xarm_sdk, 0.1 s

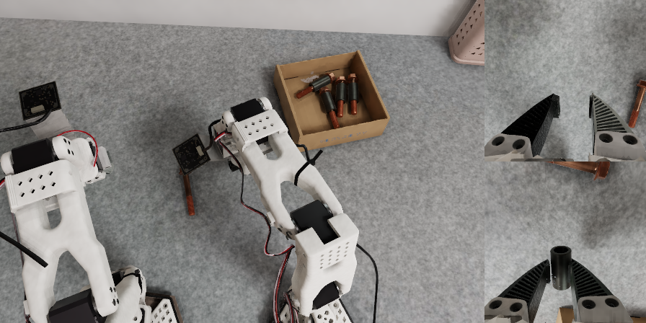R 223 -11 56, 6 2 -100, 90 43 7, 17. L 173 179 116, 28 12 -95, 39 -92 0, 27. Camera -2 -6 557, 40 -2 -92, 1 -100 2
right.set_servo_cartesian([223.0, -11.0, 55.6, 176.1, 0.4, 115.6])
right.set_gripper_position(132)
left.set_servo_cartesian([173.4, 178.6, 115.9, 179.8, -17.9, 23.3])
left.set_gripper_position(208)

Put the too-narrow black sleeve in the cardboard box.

right.set_servo_cartesian([230.3, -22.3, 61.2, 175.2, -0.1, 108.1])
right.set_gripper_position(0)
left.set_servo_cartesian([173.2, 178.5, 115.8, 179.7, -17.8, 23.3])
left.set_gripper_position(217)
